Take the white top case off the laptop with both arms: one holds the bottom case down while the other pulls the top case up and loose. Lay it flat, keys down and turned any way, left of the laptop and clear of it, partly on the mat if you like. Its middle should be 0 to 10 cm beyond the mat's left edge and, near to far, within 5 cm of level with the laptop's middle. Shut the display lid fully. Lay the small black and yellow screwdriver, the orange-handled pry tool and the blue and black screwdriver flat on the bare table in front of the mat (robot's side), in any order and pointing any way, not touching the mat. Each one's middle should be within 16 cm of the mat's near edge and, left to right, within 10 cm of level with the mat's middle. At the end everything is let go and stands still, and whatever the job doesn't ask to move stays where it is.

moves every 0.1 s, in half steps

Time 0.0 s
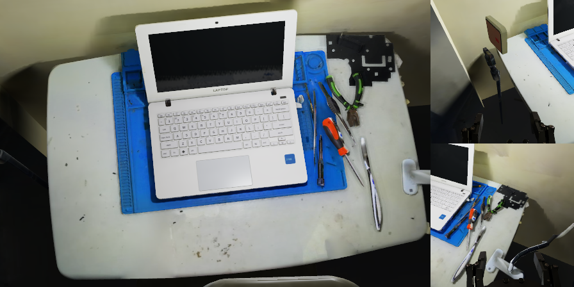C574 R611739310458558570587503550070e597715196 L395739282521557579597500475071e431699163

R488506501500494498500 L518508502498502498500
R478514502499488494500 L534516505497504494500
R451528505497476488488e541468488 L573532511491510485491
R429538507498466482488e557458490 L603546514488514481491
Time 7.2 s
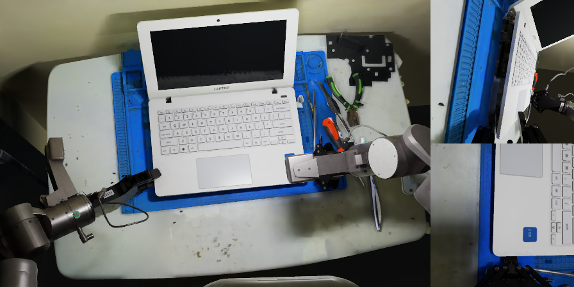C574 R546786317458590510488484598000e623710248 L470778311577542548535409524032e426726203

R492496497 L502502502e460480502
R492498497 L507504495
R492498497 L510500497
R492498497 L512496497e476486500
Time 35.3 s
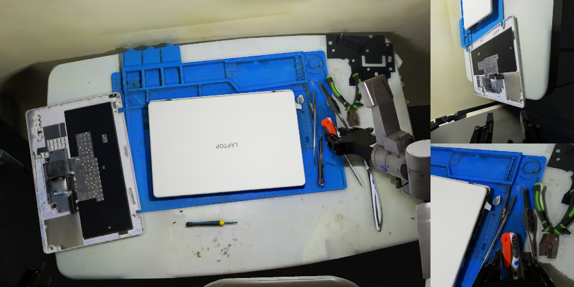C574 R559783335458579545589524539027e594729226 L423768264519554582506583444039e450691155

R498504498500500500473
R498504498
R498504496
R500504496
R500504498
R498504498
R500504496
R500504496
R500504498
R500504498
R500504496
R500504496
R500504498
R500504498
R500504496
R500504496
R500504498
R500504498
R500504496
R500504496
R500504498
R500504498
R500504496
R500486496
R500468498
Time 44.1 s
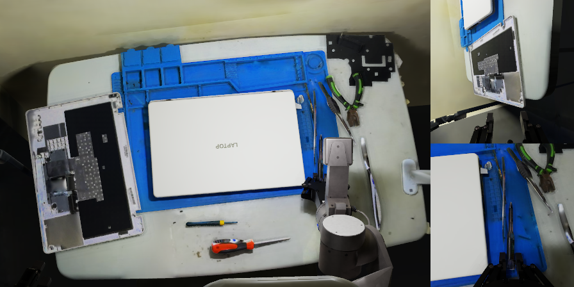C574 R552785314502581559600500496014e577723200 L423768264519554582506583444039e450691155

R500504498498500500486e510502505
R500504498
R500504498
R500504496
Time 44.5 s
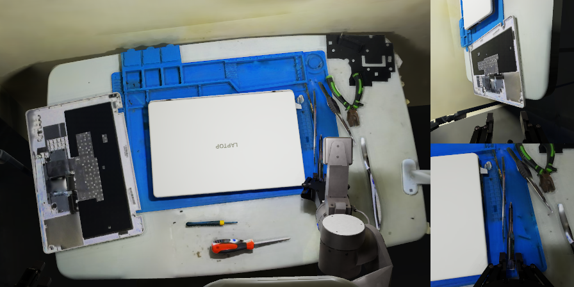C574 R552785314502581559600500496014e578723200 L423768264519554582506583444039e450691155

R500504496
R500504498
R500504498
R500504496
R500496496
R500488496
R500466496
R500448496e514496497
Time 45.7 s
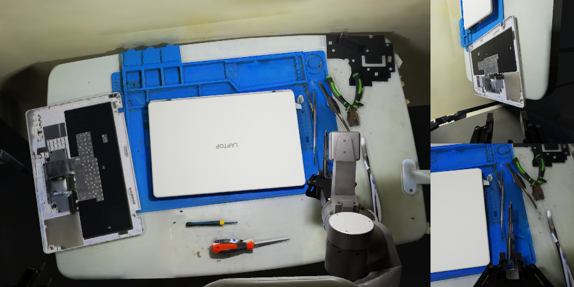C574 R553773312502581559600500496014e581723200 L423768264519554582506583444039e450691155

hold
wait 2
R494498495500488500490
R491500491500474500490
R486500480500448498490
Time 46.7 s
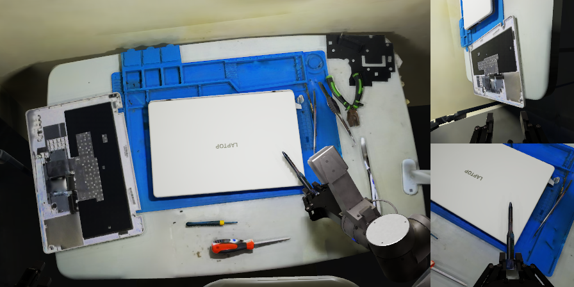C574 R544773304461580545577502564014e621708215 L423768264519554582506583444039e450691155

R487502473502418496490
R491504473503418494490
R490504477503420494490
R490506483502426496490
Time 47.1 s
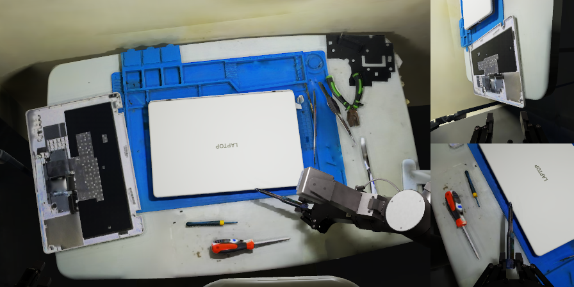C574 R539773296443580515527502596014e635695236 L423768264519554582506583444039e450691155

R491506487504432496490
R492520495504450498490
R494534501502468498490
R496544502500486500490
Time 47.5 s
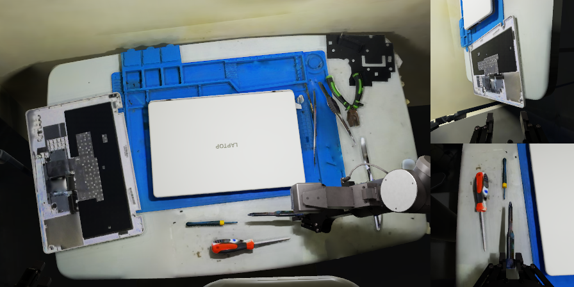C574 R537779294442581497495500600014e633698244 L423768264519554582506583444039e450691155

R497544506
R502536504
R502522502
R502512502
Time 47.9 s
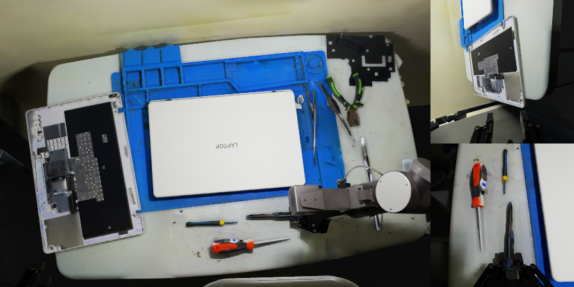C574 R537785294441581496494500600014e631701244 L423768264519554582506583444039e450691155

R502508502e495510493
R500502502500500500514e495508493
R500498500500500500513
R502498500500500498511
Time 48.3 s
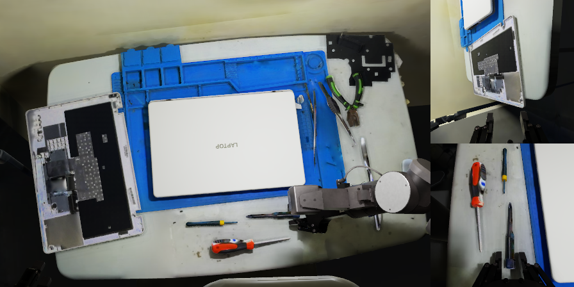C574 R537785294441581496494500600025e630702243 L423768264519554582506583444039e450691155

hold
hold
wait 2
R502482502
R502462502
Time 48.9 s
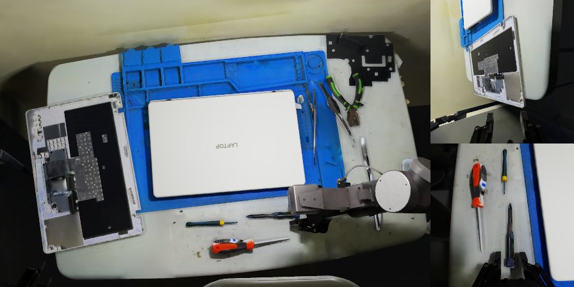C574 R537783294442581496494500600026e631700244 L423768264519554582506583444039e450691155

R512438505500500502509
R525424507500500500509
R541428512502500498521
R547432511502498500516
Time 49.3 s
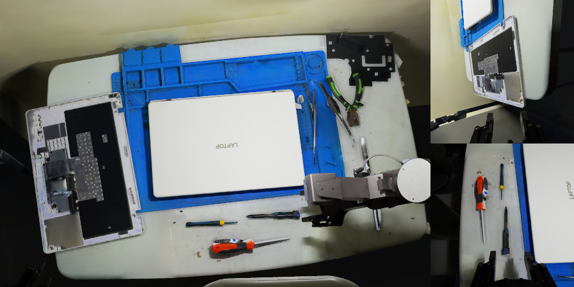C574 R542768296441580496494500600045e636690244 L423768264519554582506583444039e450691155

R539454508500500498514
R527474507500500496507e512464499
R512488501e504488496
R504496500
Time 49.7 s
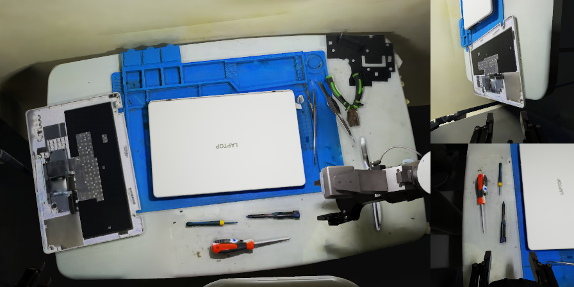C574 R547763297442581497494500600055e639682245 L423768264519554582506583444039e450691155

R500500498
hold
hold
hold
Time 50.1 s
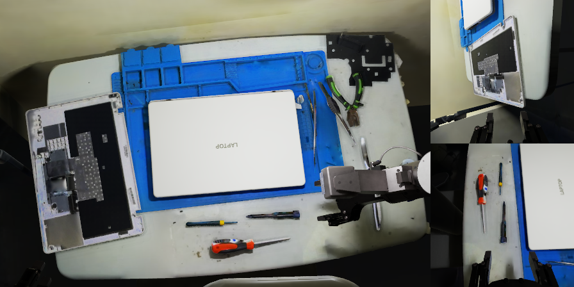C574 R547763297442581496494500600055e639682245 L423768264519554582506583444039e450691155

hold
hold
hold
hold
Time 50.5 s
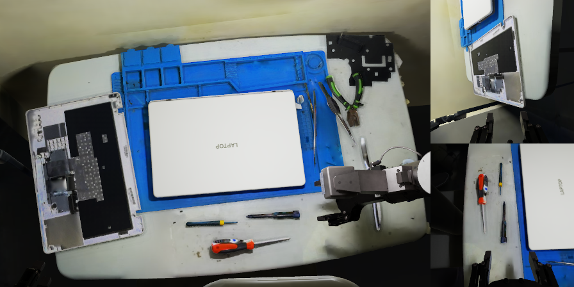C574 R547763297442581496494500600055e639682245 L423768264519554582506583444039e450691155

hold
hold
hold
hold
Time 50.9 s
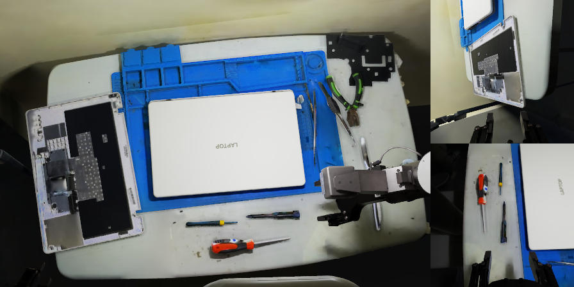C574 R547763297442581496494500600055e639682245 L423768264519554582506583444039e450691155

done
